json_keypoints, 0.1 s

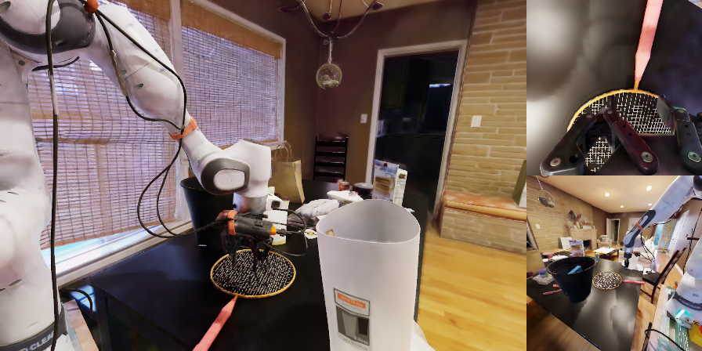R 444 -100 135, -3 10 -99, -57 82 10, 54. Camera 8 -600 539, 70 68 -22, 70 -71 1
{"arm": {"points": [447.5, -111.5, 254.7, 465.0, -129.9, 131.7, 422.9, -69.1, 139.1]}}

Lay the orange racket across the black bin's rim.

{"arm": {"points": [427.8, -98.0, 228.9, 446.0, -124.2, 107.4, 407.3, -61.0, 110.7]}}
